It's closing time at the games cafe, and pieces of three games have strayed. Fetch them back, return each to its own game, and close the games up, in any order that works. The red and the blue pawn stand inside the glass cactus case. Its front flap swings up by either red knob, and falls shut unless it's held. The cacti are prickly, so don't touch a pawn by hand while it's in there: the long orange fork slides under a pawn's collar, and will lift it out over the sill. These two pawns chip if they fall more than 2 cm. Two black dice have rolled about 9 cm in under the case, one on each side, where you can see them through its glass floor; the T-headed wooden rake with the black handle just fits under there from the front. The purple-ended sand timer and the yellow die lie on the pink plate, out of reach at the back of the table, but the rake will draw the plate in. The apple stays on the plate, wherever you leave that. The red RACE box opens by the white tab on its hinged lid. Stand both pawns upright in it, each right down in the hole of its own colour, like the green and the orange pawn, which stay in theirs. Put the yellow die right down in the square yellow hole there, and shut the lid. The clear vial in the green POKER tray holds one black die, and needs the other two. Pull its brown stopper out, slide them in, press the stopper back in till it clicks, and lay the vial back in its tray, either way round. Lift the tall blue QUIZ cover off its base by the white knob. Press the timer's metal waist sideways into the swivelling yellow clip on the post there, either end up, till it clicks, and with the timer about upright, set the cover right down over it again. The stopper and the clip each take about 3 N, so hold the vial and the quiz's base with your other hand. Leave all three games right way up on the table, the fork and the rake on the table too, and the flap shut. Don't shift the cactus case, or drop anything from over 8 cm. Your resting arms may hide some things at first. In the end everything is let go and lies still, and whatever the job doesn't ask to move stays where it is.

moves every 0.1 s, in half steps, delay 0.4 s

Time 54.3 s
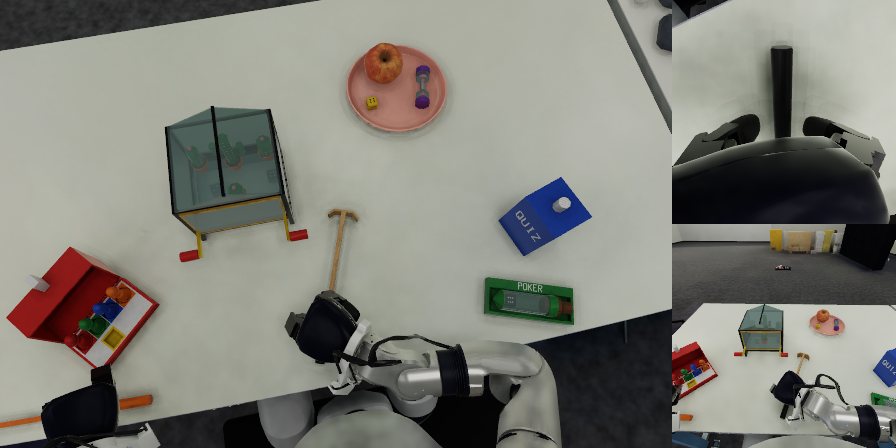C574 R495685260502598522401499516039e559652242 L413675229477597497487499599033e455660177

R498518496 L497496498
R498516496 L497498498
R501512496
R504512495
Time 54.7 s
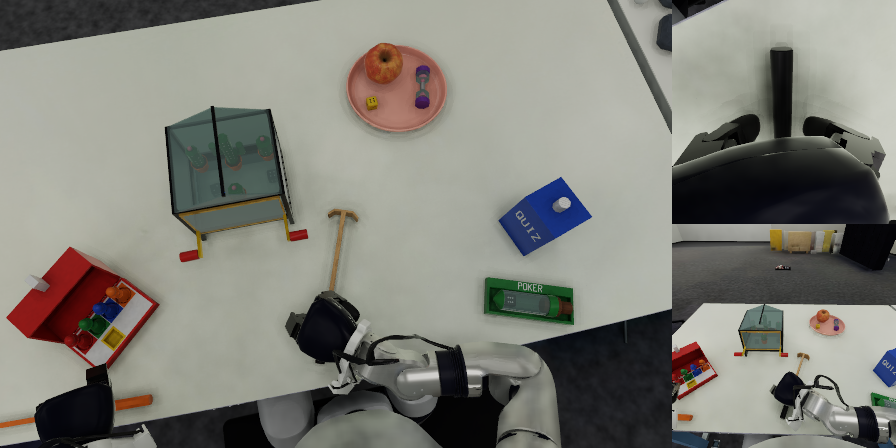C574 R495686260502598522401499516039e559652242 L414672229477597498487499599034e454659177

R504512495
R505512496
R504512495
R504512495
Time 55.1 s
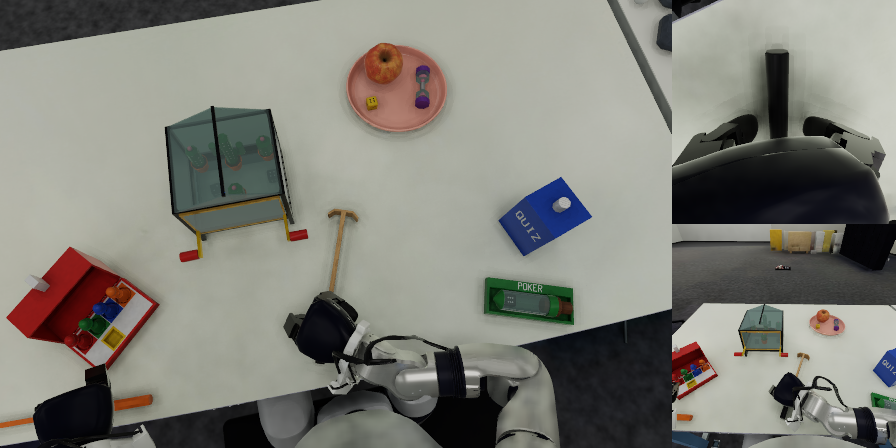C574 R494687260500597523401497515041e558653242 L413672229477597498486499599034e454659177

R506512495
R506512495
R504512495
R504512495
R506514495
R506512495
R506512495
R505506496496500495460
R504498495496498495460
R504498495498498496464
R501496496498498499481
R500496497499498502487
R500496497500500500487
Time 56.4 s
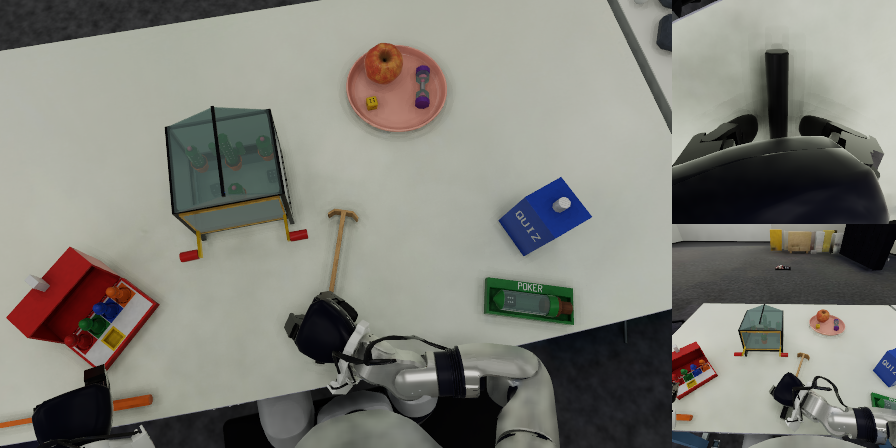C574 R494687260501597523401498515030e558653242 L413672229477597498486499599034e454659177

R498496499499500502487
R498496499
R497498498
hold
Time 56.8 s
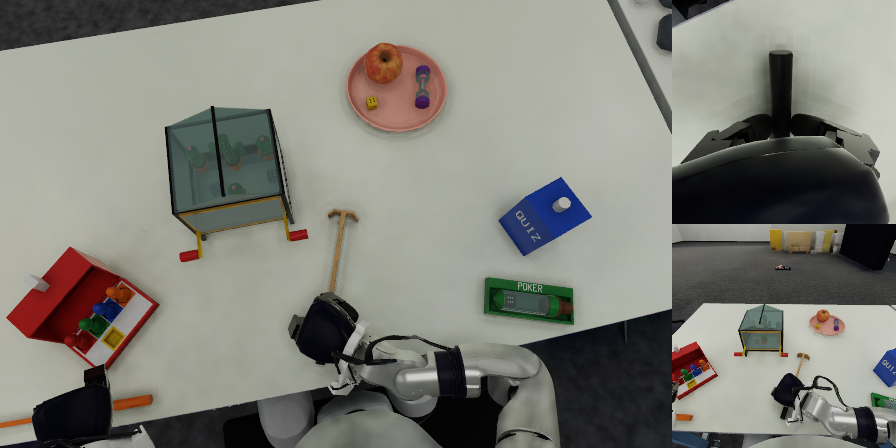C574 R495687260503598522401500515016e558653242 L413672229477597498486499599034e454659177

hold
hold
R503498520515500496490
R505498541531500495490
